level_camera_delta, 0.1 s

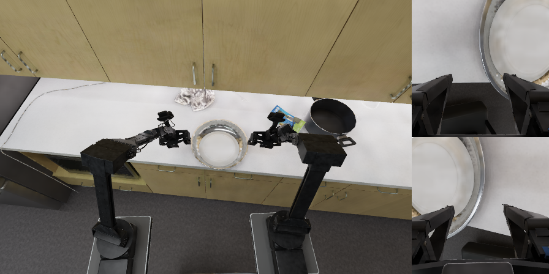R 230 941 517, -35 89 31, 93 36 1, 65. L -124 943 520, 35 90 25, 93 -36 2, 65. Camera 1078, -1 86 51, 100 1 0

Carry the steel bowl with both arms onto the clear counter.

R504494506501500500500 L507492505502501499500
